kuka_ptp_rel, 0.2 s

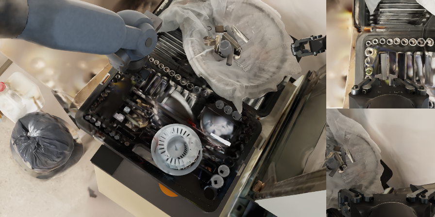R joints -102 -71 45 86 128 -28 3, 674 -265 231, 54 -8 -84, 43 -83 36, 103. L joints 131 70 -68 -86 -154 31 -28, 540 122 -5, 15 -4 -99, -27 -96 -1, 16. Camera 143 51 870, 36 -4 -93, 29 -95 15

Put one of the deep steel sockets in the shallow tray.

L: PTP_REL {A1 0.04, A2 -0.08, A3 -0.03, A4 0.26, A5 0.16, A6 0.45, A7 0.60}
L: GRIP(29.8)
